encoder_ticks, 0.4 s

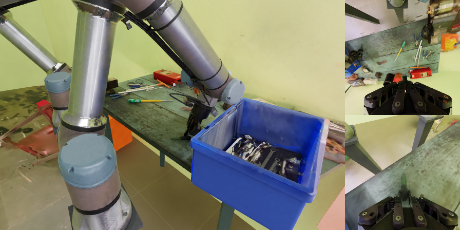R joints 89 -72 118 -115 -80 26, 414 -132 15, -33 18 -93, 47 88 1, 21. L joints 71 -126 111 -102 -83 -15, 376 348 424, 47 -3 -88, 3 100 -1, 0. Camera -23 -685 503, 48 74 -48, 84 -54 1
3060,1227,3386,736,1142,2342,21,2855,618,3313,883,1108,1873,0

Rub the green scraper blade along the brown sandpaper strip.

3060,1200,3371,776,1142,2342,0,2855,618,3313,883,1108,1873,0
